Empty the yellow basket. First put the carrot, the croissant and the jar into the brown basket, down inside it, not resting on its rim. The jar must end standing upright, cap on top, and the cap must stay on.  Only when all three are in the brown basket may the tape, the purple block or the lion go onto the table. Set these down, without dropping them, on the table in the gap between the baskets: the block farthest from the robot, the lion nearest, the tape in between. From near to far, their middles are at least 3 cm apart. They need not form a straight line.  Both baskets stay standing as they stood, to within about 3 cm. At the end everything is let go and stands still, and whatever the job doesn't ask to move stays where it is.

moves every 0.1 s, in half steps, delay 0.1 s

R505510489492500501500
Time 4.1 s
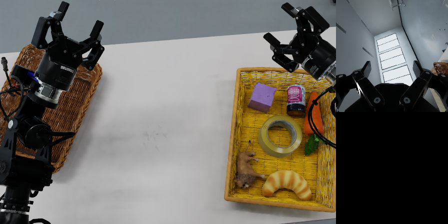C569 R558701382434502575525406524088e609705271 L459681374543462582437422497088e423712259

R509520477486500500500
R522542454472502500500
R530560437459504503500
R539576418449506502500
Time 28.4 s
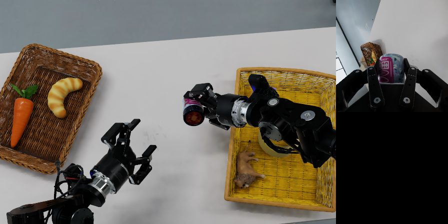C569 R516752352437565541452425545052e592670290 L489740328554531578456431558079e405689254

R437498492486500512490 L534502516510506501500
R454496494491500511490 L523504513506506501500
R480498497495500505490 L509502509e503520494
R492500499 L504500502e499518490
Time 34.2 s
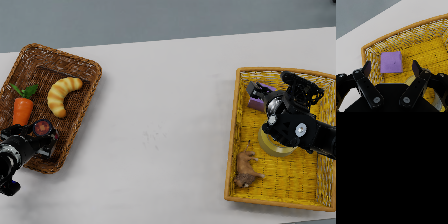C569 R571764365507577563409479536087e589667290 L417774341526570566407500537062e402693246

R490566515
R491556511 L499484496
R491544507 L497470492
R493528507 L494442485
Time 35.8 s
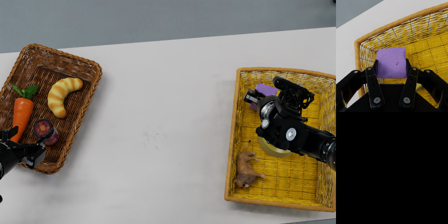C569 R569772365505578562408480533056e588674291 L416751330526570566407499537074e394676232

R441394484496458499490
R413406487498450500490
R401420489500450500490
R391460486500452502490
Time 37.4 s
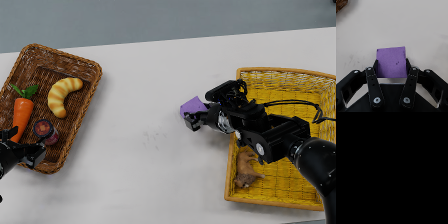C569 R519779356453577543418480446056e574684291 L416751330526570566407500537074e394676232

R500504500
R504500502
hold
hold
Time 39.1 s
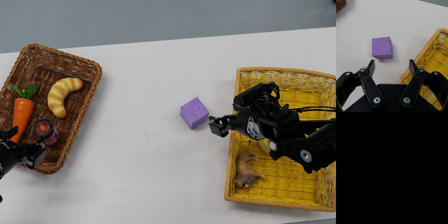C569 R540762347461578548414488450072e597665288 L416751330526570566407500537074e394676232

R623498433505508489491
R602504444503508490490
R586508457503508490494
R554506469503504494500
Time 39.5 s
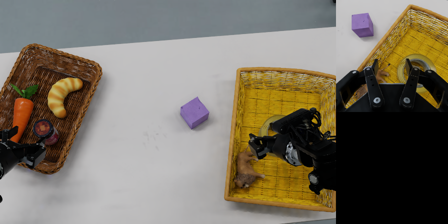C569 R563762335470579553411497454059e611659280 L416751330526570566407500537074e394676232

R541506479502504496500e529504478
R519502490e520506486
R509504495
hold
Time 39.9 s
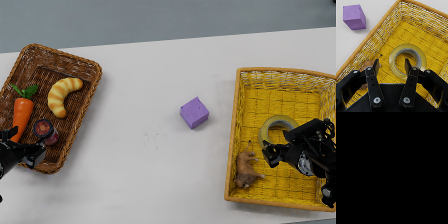C569 R570763331473579555410500456057e616659277 L416751330526570566407500537074e394676232

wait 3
R498516502
R497534506
R493556505
R493566507
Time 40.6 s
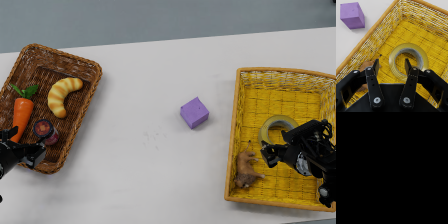C569 R569767332473579556410500456057e614662278 L416751330526570566407500537074e394676232

R493558505
R496544503
R496532503
R496526501
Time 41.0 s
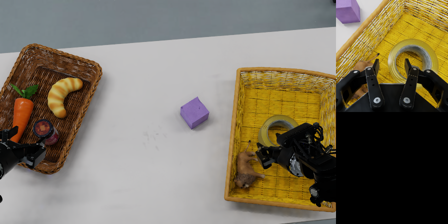C569 R568777334473579555410500456057e611670282 L416751330526570566407500537074e394676232

R498514502498500500460
R498506500498500500460
R498500502500500500460
R496500499500500502474
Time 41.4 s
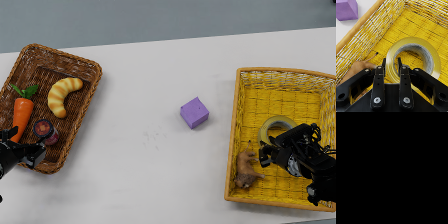C569 R568780334473579555410500456025e610672283 L416751330526570566407500537074e394676232

R498502500500500500477
R498502500500500500477
R501486496500500500477
R503468492
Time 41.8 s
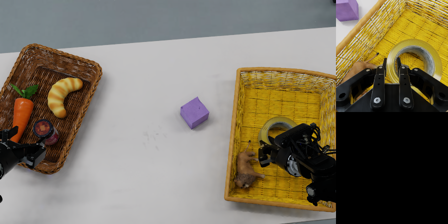C569 R568780334473579555410500456023e610671282 L416751330526570566407500537074e394676232

R495434493502498500490
R485412494502494500490
R444402493500482500490
R414402495500474498490e497442490
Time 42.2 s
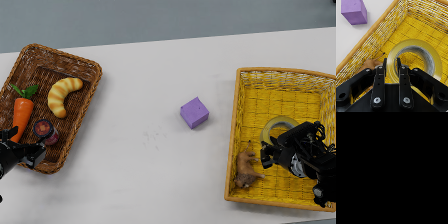C569 R566768330472581552412500453023e612663280 L416751330526570566407500537074e394676232

R381412497502466500490e477458505
R367426499502464500490
R355450496500462500490
R351466497502462502490
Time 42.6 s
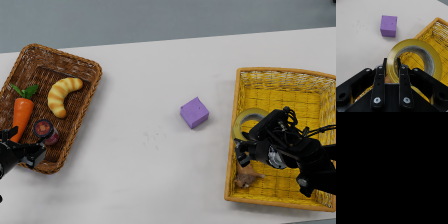C569 R542753328461582543425499434023e606655282 L416751330526570566407500537074e394676232

R353494495502462502490
R354514493502462502490
R358538492502464502490e409560533
R362554490504464502490e408578527
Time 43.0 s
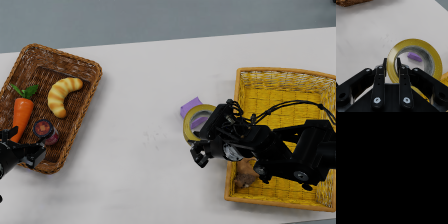C569 R513753327450581532446499416023e588658289 L416751330526570566407500537074e394676232

R380572489501468504490
R397582489501472504490
R434582496502486502490
R464578495500494500490
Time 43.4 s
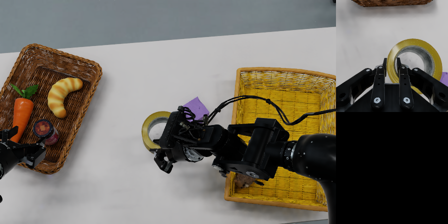C569 R490767326443579521465500406023e572674292 L416751330526570566407500537074e394676232

R486562498e483566488
R494546499e497554490
R496530501
R496522499
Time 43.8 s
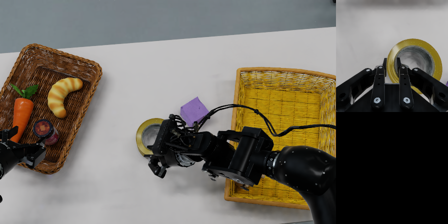C569 R487779325443579520467500406023e567685290 L416751330526570566407500537074e394676232

R496510499
hold
hold
hold
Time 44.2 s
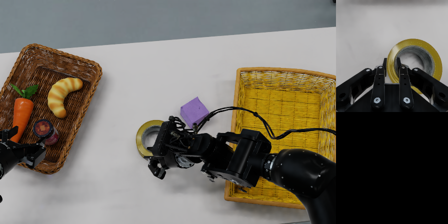C569 R487781325442579520466500406023e566687289 L416751330526570566407500537074e394676232

R500498502500500500520
R500498502500500500520
R502484500500500500516
R506470499
R518452498e541472511
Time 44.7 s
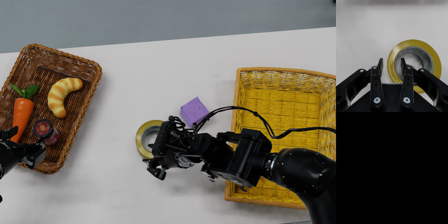C569 R487779325442579520467500406041e568686289 L416751330526570566407500537074e394676232

R527442497500502500500e553466511
R555440495490516501500
R582440490480526499500
R606440489472538498505
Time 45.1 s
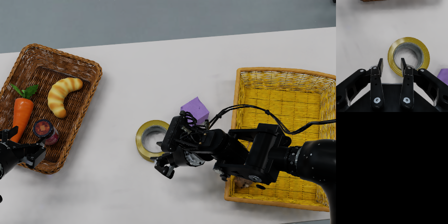C569 R495768323444580520460495408041e579679291 L416751330526570566407500537074e394676232

R614440488466548498505
R625460488464552497509
R629476486466552498507
R633502485468552496509
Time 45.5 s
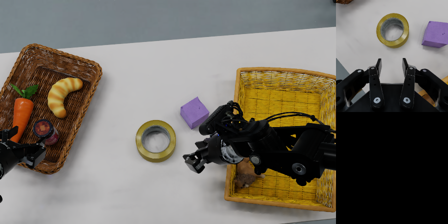C569 R519759320452586517432475431049e598670288 L416751330526570566407500537074e394676232

R631516483468552496506e584502454
R628530480468552496509e572510455
R617536481470552496506
R597536484476542495505
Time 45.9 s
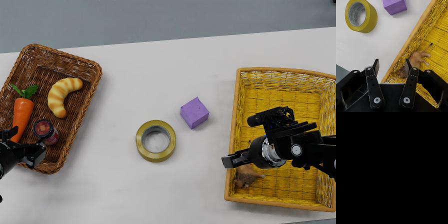C569 R545763317460591514412466468059e614669280 L416751330526570566407500537074e394676232

R580532488482534496500
R556522491488524498500
R539518493492518499500
R519508496496510499500
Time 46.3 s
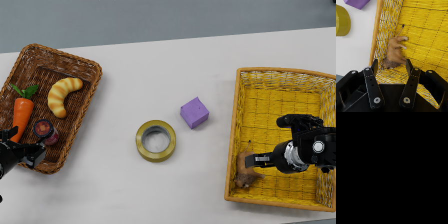C569 R559768315464593512407465492062e619670275 L416751330526570566407500537074e394676232

R508504497
hold
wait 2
R494518497
R488534498
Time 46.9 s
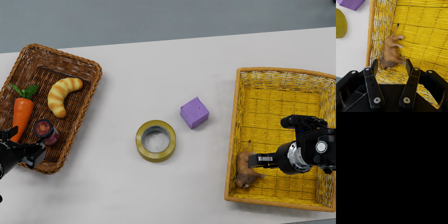C569 R560769315465593512406466495062e620670275 L416751330526570566407500537074e394676232

R480552497
R476562499
R478554495
R485542494
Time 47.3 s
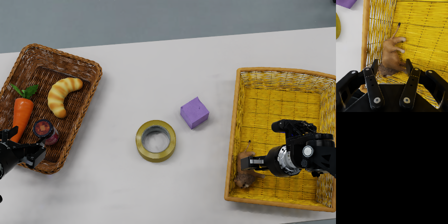C569 R557779315465593512406465495062e616676278 L416751330526570566407500537074e394676232

R488530496
R490524497
R494514499498498500460
R498506500498500500460
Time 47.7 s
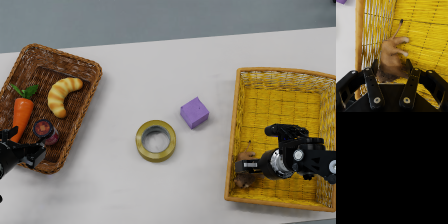C569 R554785315465593512406465495056e613680280 L416751330526570566407500537074e394676232

R500502500500500500460
R498502498500500500460
R504486499500500500460
R510468497500500500460
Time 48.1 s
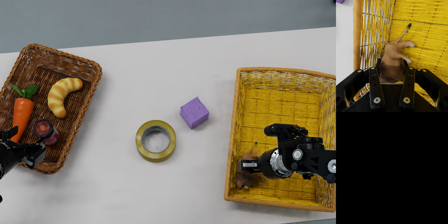C569 R555785315465593511406466495047e613680279 L416751330526570566407500537074e394676232

R514436498500504500490
R513414496500510500490
R486410486502520498490
R459414475502528498490
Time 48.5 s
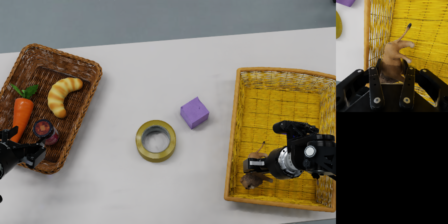C569 R557773313467594512406467502047e617673277 L416751330526570566407500537074e394676232

R424430464500530500490
R407444470502534500490
R392466494500532500490e410480559
R390482524500530500490e385480564
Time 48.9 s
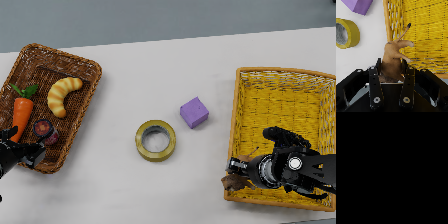C569 R543761307472594520409468527047e611669281 L416751330526570566407500537074e394676232

R400504558504532499490
R407522567504534501490
R426556555504534502490
R445582539502532502490e410556513
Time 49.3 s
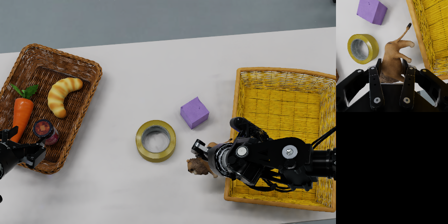C569 R526761317478594527417467546047e592670290 L416751330526570566407500537074e394676232

R468592516498522500490e429548505
R482584512502510498490
R494566503
R498550498
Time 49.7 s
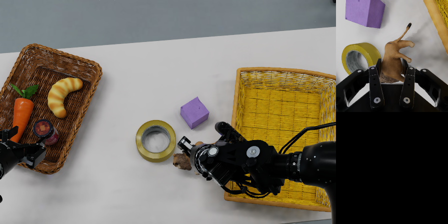C569 R518779323482593532426466558047e577681291 L416751330526570566407500537074e394676232

R498532500e482508498
R498524500e482500500
R498508504
hold
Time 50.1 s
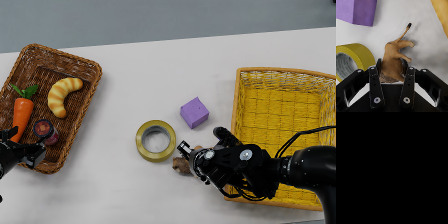C569 R517786323482593531426466559047e574685290 L416751330526570566407500537074e394676232

hold
hold
R498498500500500502516
R500498500500500500516
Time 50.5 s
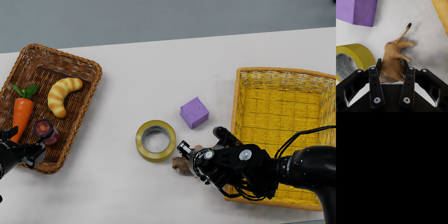C569 R517786323482593532426466558047e574684291 L416751330526570566407500537074e394676232

R504486497500500500514
R507474495
R514452488
R516438482500498502500e525438507
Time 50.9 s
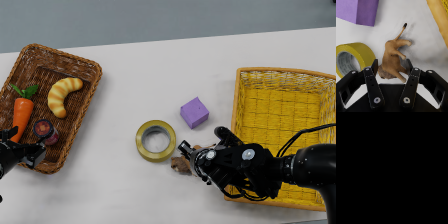C569 R518782321482593531426466558062e577681291 L416751330526570566407500537074e394676232

R518420468499492510500e550422502
R526408457500488516500
R526418455500490516500
R519432460500492512500
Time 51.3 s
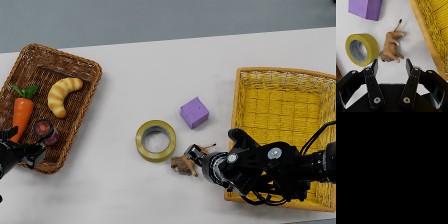C569 R522767314473592529426461555062e587669291 L416751330526570566407500537074e394676232

R512452471501494508500
R508466483501494506500e524466489
R505484493e509476493
R504494499
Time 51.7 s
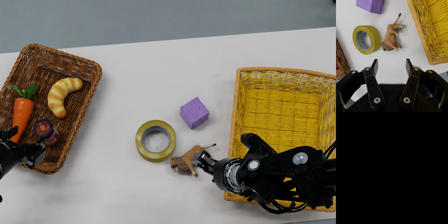C569 R524758308466590528426457551062e595662289 L416751330526570566407500537074e394676232

hold
hold
hold
hold
